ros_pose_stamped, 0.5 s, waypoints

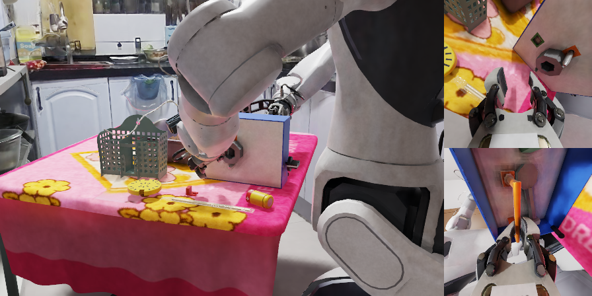R 320 -85 127, -14 94 -30, 5 -29 -95, 10. L 393 92 77, 47 -69 -55, -54 -72 44, 45. Camera -159 890 395, 52 -81 -28, -84 -54 0
right_pose: {position: {x: 0.3204, y: -0.0845, z: 0.1273}, orientation: {x: -0.803, y: -0.063, z: 0.042, w: 0.591}}
right_gripper: {position: 0.0097}
left_pose: {position: {x: 0.3928, y: 0.0918, z: 0.0772}, orientation: {x: 0.862, y: -0.185, z: 0.341, w: 0.326}}
left_gripper: {position: 0.0450}

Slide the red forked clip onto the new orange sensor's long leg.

right_pose: {position: {x: 0.3205, y: -0.0847, z: 0.1272}, orientation: {x: -0.803, y: -0.063, z: 0.042, w: 0.591}}
right_gripper: {position: 0.0000}
left_pose: {position: {x: 0.4101, y: 0.1075, z: 0.0701}, orientation: {x: 0.951, y: -0.069, z: 0.198, w: 0.228}}
left_gripper: {position: 0.0434}
